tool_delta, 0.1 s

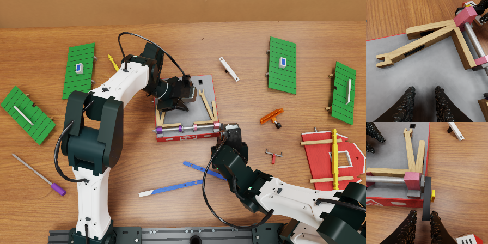R 120 733 214, -10 60 79, 99 -1 14, 15. L 7 732 332, 69 72 -12, -17 0 -99, 23. Camera 789, 0 94 35, 100 0 0

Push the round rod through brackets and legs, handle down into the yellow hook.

R504502469500502499499 L496502503499499499501
